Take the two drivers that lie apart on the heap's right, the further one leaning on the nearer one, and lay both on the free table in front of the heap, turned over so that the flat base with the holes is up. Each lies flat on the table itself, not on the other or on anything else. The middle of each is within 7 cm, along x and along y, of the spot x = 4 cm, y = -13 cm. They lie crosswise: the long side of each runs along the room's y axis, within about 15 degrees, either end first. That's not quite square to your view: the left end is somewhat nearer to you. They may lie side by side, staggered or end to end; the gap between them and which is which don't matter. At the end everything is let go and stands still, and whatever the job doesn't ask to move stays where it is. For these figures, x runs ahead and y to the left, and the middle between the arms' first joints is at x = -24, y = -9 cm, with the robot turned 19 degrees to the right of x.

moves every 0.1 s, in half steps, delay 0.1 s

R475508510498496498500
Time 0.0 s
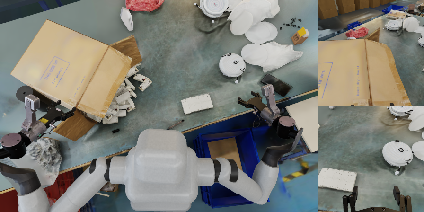C573 R605750340471558576593499536071e602752224 L393717321537556574590499455071e386715204

R451518517496492498500
R414528529496486496500
R392536539494484496500e514498529
R379538544494480496500e519496543
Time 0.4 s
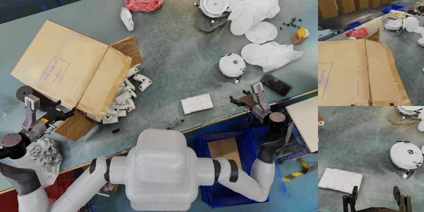C573 R593755344468560573591499541071e603753228 L393717321537556574590499455071e386715204

R380540542492480495500
R378536542494480496495
R376534542494478496495
R376534542494478496494
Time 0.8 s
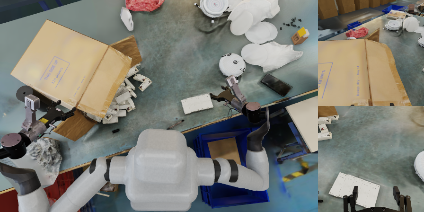C573 R569763353461565565585499553068e605754239 L393717321537556574590499455071e386715204

R381534544496480496500
R381534546496482498500
R379534544494480498500e478506594
R379534544496480498500e474502596
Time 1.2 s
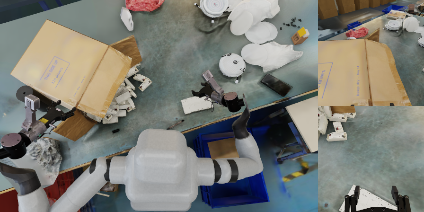C573 R545772361454569556577500564064e602757257 L393717321537556574590499455071e386715204

R383534545496480498500
R379536544496480498495
R379534546496480498495
R379534544494480500495
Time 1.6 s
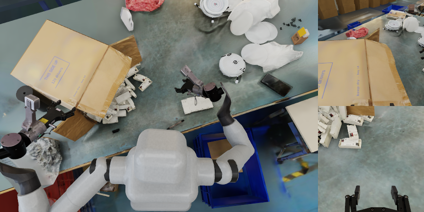C573 R521780370448572546568501574061e594758275 L393717321537556574590499455071e386715204

R381534544496480500500
R381536544496480498500
R381538544496480498500
R386534543496484500500
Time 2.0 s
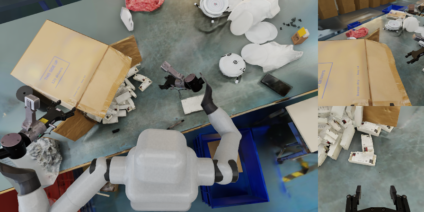C573 R497788378442573536557504582058e580757291 L393717321537556574590499455071e386715204

R390536539496486498500
R420528529498490498500
R447518519
R479510511
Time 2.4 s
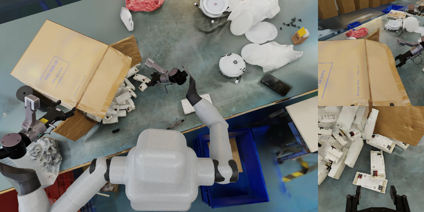C573 R478794385440574529549506587058e565753301 L393717321537556574590499455071e386715204

R490504503
hold
hold
hold
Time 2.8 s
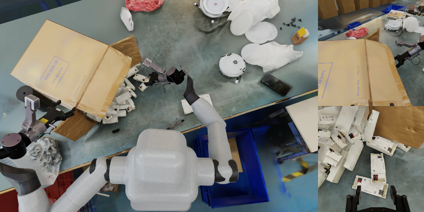C573 R476795386440574529549506587058e562752303 L393717321537556574590499455071e386715204

hold
R487514511500498500495
R473530522498498500495
R467542524
R469548524498498500500
R481542513
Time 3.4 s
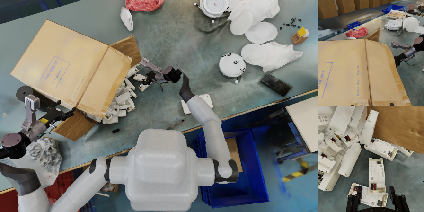C573 R471802390439574528548506587053e556750305 L393717321537556574590499455071e386715204

R492532504
R498516500500500500494
R500506500500500500494
R500502500500500500487
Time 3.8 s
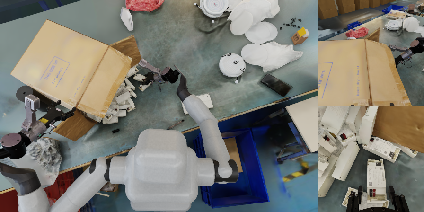C573 R469807391439574528548506588050e551749306 L393717321537556574590499455071e386715204

R500500500500500500487
R500500498500500500487
R500500498500500500487
R500500500500500500487
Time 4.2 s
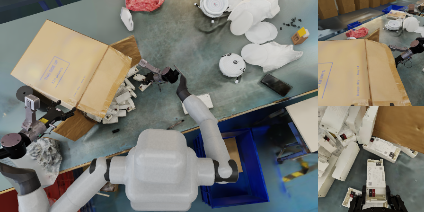C573 R469807391439574528548506588036e551749306 L393717321537556574590499455071e386715204

R502502500500500500494
R502502500500500500494
R506480498500500500494
R510460495498500500504
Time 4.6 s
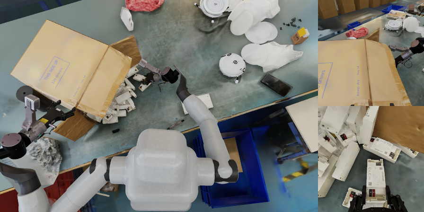C573 R469806391439575528548506588036e552749306 L393717321537556574590499455071e386715204

R531442486500498502500
R553434477504498502500
R555452456520476493500e597496486
R542468437533454486500e599482488
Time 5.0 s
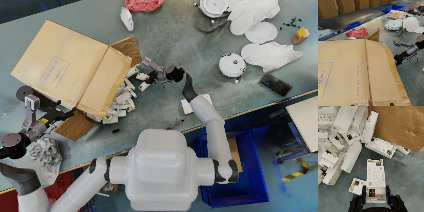C573 R476795387439574527544503590036e562749304 L393717321537556574590499455071e386715204

R536484432539444482500
R528488434539444482500
R520492435539444482500
R516492437541442483500
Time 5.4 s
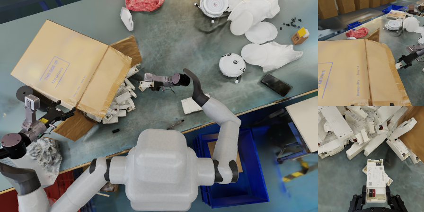C573 R482791374437574524505474596036e579745302 L393717321537556574590499455071e386715204

R512494439541442483500
R508494439541444483500
R502494440539444486500
R500494440539442487500e525490488
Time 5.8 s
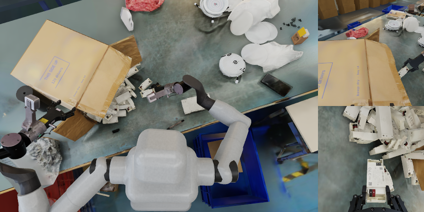C573 R483790361437575520463448577036e588740300 L393717321537556574590499455071e386715204

R498496442541442487500e521494489
R494496442539444489500
R488498443539444489500
R487496447541444489500
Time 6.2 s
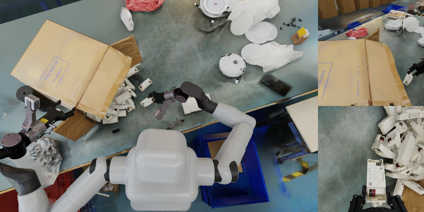C573 R482789349436575515433435536036e592738299 L393717321537556574590499455071e386715204

R482498445539442489500
R481498445540442491500
R477498447542442491500e494502502
R475498447540442493500e490506505
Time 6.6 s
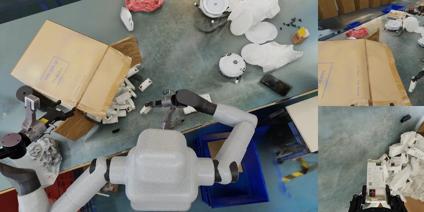C573 R478789339436576511423438484036e593735300 L393717321537556574590499455071e386715204

R467498446538442496500
R467502446540442493500
R463500446542442495500
R463500448540442495500
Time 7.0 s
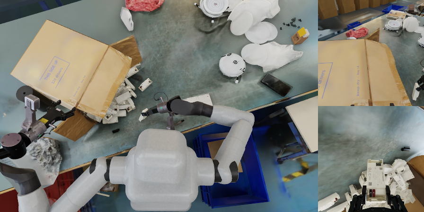C573 R472789329436576507438454436036e590735302 L393717321537556574590499455071e386715204

R461502448540442495500
R457502451540442497500
R455504449540440497500
R455504451540440497500
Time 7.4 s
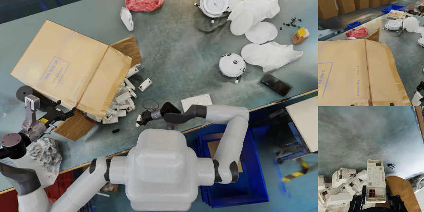C573 R464790319435576503472480406036e584733307 L393717321537556574590499455071e386715204

R470516462530456498500
R486530475520472499500
R497524488508486499500
R500508496
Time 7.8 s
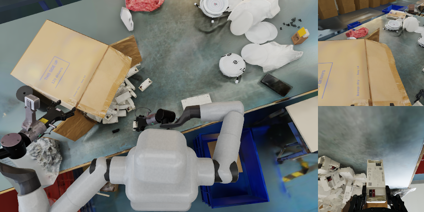C573 R459794312436577499500499400036e579729311 L393717321537556574590499455071e386715204

hold
hold
hold
R520508499500500500508
R540518499
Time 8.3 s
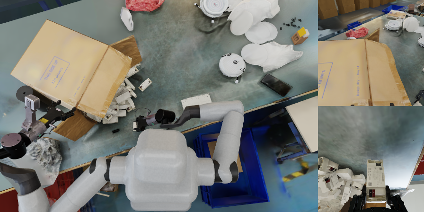C573 R459795312436577499501499400036e579728311 L393717321537556574590499455071e386715204

R556522500
R560516502500498498500
R562514502500488498500
R562516504500480498500
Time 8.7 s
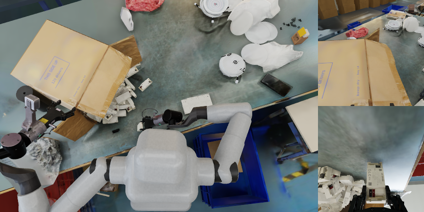C573 R469798312435576497504500400036e587725308 L393717321537556574590499455071e386715204

R561518510500480496500
R561518514502482494500
R555520515503484492500
R551522515503484488500
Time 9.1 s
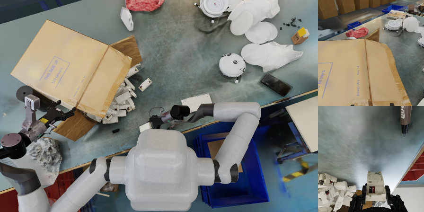C573 R480801313438578488519500402036e592719307 L393717321537556574590499455071e386715204

R543526513503486484500
R539528514505488480500
R531528510507490480500e471466524
R525528510507494480500e465466524
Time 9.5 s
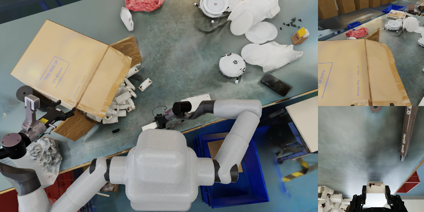C573 R489806315450585484529500404036e591714308 L393717321537556574590499455071e386715204

R521526509507496480500
R516522507505498482500
R510518503503500488500
R508514501503500490500
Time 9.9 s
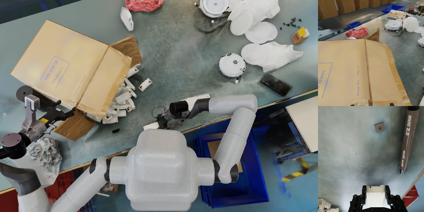C573 R493811316461591487532500405036e585710312 L393717321537556574590499455071e386715204

R504510500e485484509
R502504498e490484507
hold
hold
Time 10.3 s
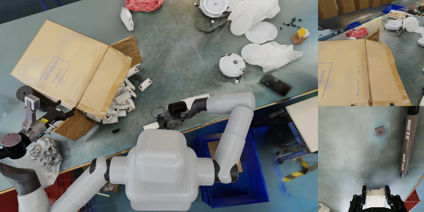C573 R493812317465593488532500405036e582708314 L393717321537556574590499455071e386715204

hold
hold
R502500500500502500514
R502500500500500500514
R502482500500500500510
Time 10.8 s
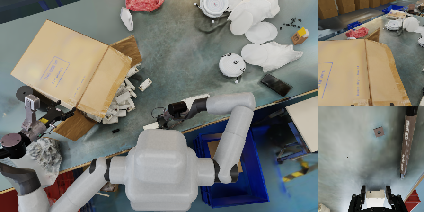C573 R493812317465593488531500405044e583708313 L393717321537556574590499455071e386715204

R504466502
R497446520496520498500
R492436537492538497500e512478495
R481448551490556497500e504502498
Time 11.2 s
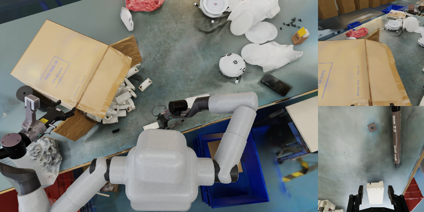C573 R494805318466593488522496402050e584706313 L393717321537556574590499455071e386715204

R478464560488568493500
R474476558486570493500
R469480556484570495500
R471486554484570497500e475520510
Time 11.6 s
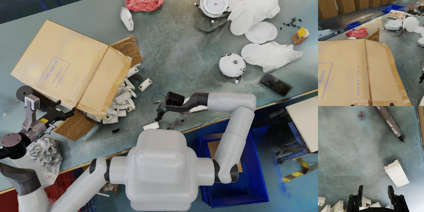C573 R490798329467594496472486405050e583710313 L393717321537556574590499455071e386715204

R471488556486570499500e469494514
R478490562488572497500
R480492561488572497500
R478496560488572497500
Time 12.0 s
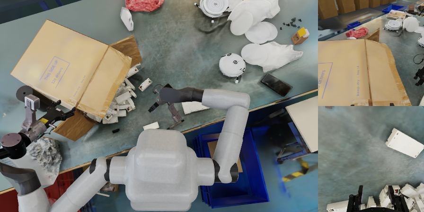C573 R485796340468595502428477435050e577712315 L393717321537556574590499455071e386715204

R478498560488572499500
R478500558488570501500
R476502558488572503500e468534504
R473504556488572505500e466540504
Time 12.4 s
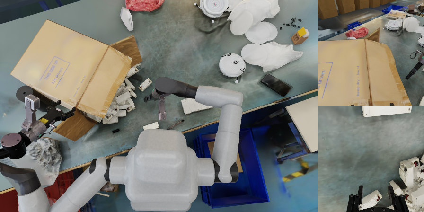C573 R481795352472596510405474483050e570713318 L393717321537556574590499455071e386715204

R473508552488572507500
R473510554488572507500
R473512552489572509500
R474516558491570509500
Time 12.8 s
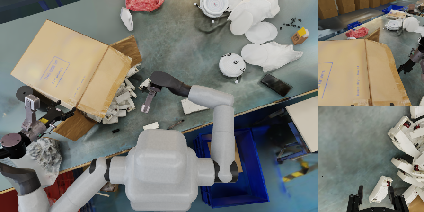C573 R476797364475595516411471536050e562719318 L393717321537556574590499455071e386715204

R472520560491566509500
R473520552494540504500
R479520541498516502500
R487512523498506502500
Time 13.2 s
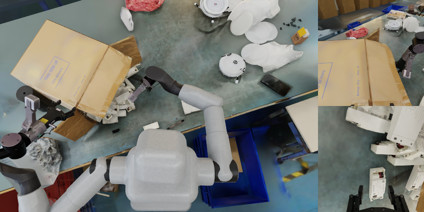C573 R471800375478595521432470566050e551723318 L393717321537556574590499455071e386715204

R496504506
hold
hold
hold
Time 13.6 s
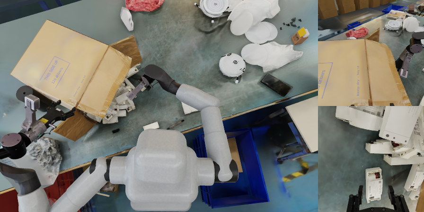C573 R470801377478595520433470568050e548724318 L393717321537556574590499455071e386715204

R496516504502500502500
R493534510
R495544508502502500500
R494542504
R498534502
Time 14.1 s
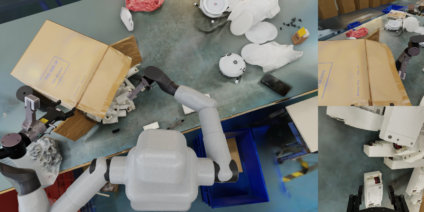C573 R468807379477595522434468568050e546727317 L393717321537556574590499455071e386715204

R498526500
R500514500502500500494
R500506500502498500494
R502502502500500500487
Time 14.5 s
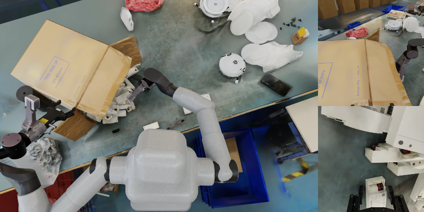C573 R468811379477595522434468568047e544729316 L393717321537556574590499455071e386715204

R502502502500500500487
R502502502500500498487
R502502500500500498487
R502502500500500500494
